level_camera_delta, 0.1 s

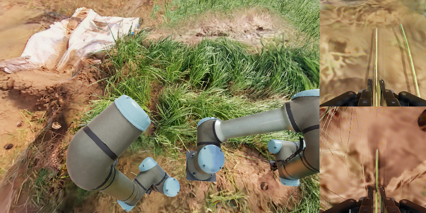R 759 1097 142, -1 98 -22, -99 2 13, 12. L -57 1059 65, -39 91 14, 40 3 92, 12. Camera 1142, 1 88 48, 100 -1 0

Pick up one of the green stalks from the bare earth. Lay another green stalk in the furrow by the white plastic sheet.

R500503499500500500501 L499503500500500500501
